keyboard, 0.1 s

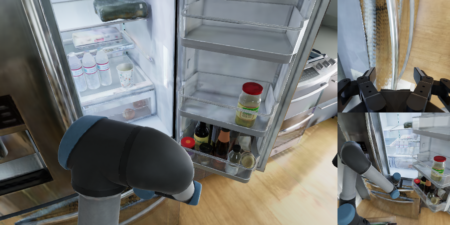R -147 924 621, -44 89 14, 48 36 -80, 68. Camera 1172, 0 63 77, 100 0 0

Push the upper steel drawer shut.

> z2
